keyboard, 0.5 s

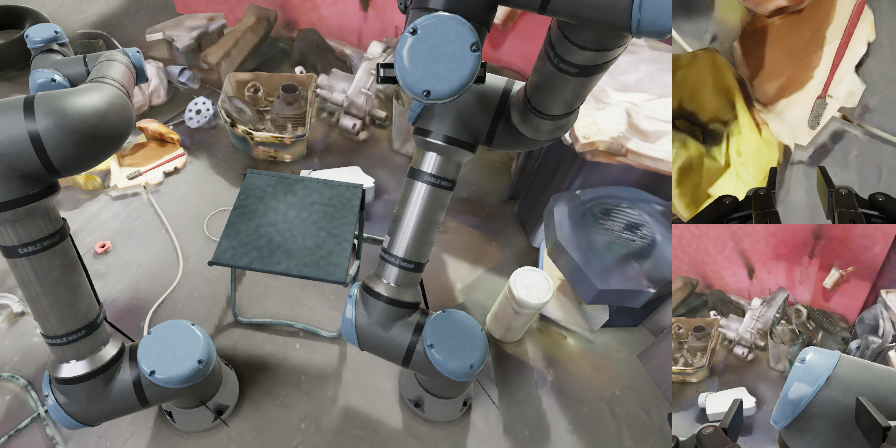R 147 410 619, 17 58 80, 98 -11 -14, 88. L -598 836 915, 0 100 -1, 85 0 -52, 35. Camera 971, 1 78 63, 100 -2 0

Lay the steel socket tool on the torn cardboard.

L> a47 f4 s17 q12
